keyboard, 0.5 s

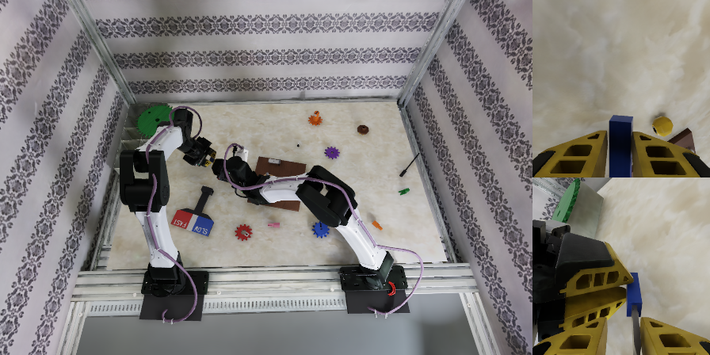R -173 878 560, -61 39 69, 66 74 17, 20. L -212 898 597, 38 90 20, 56 -40 73, 14. Camera 957, -1 87 50, 100 1 0

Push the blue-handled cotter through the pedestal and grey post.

R> d1 f2 s1 L> x14
